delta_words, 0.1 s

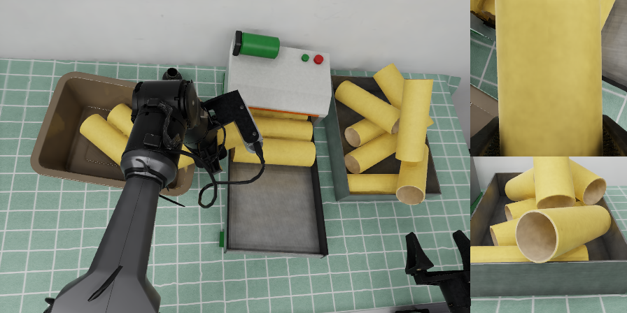R 499 587 60, -3 28 96, 100 -2 4, 100. L 50 569 226, 31 94 18, 42 3 -91, 53. Camera 733, 16 93 33, 99 -17 0

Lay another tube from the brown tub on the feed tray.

R right 0 L right 27 up 4 near 12 tipaway 1 cw 6 close 11
